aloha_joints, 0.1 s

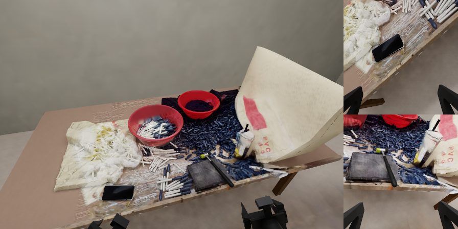R joints 31 -12 2 126 7 -26 0, 444 -239 242, 93 1 -36, 12 -95 28, 89. L joints -40 26 -2 -137 -9 47 3, 358 252 238, 77 0 -63, -33 -85 -41, 90. Torso joints -300. Base. Head 0 38. Camera 152 61 869, 79 0 -61, 0 -100 0
[-0.691, 0.451, -0.043, -2.389, -0.155, 0.814, 0.059, 1.00, 0.546, -0.214, 0.029, 2.197, 0.116, -0.455, -0.003, 0.99, -0.300, 0.000, 0.000, 0.000, 0.000, 0.658]

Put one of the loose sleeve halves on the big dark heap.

[-0.690, 0.451, -0.043, -2.389, -0.155, 0.814, 0.059, 0.99, 0.546, -0.214, 0.029, 2.197, 0.116, -0.455, -0.003, 0.99, -0.300, 0.009, -0.005, 0.009, 0.000, 0.658]
